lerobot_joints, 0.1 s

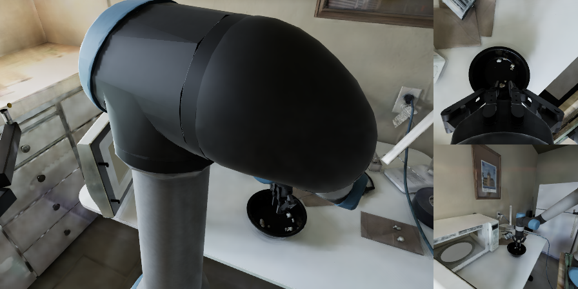R joints -196 -83 129 -136 -90 40, 445 14 99, 0 -1 -100, -82 -57 0, 24. Camera -129 -6 728, 75 28 -60, 35 -94 1
{"j1.pos": -195.6, "j2.pos": -83.3, "j3.pos": 128.9, "j4.pos": -135.7, "j5.pos": -90.2, "j6.pos": 39.6, "grip.pos": 28}

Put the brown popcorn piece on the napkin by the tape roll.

{"j1.pos": -194.1, "j2.pos": -83.0, "j3.pos": 129.9, "j4.pos": -136.9, "j5.pos": -90.2, "j6.pos": 41.1, "grip.pos": 38}
